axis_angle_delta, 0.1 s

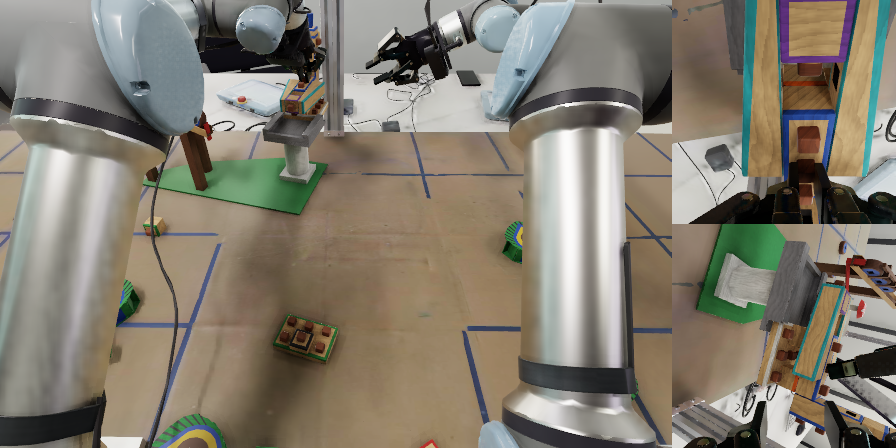R 860 -107 250, 9 87 -49, -17 50 85, 43. L 877 64 235, 48 -9 -87, 21 98 1, 13. Camera -67 -31 587, 74 2 -67, 2 -100 -1

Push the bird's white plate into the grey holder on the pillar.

right position: 0.0 0.0 0.0; gripper: 4.4
left position: -0.2 0.1 0.0; rotation: 0.00 -0.50 -0.87 0.7; gripper: 0.0
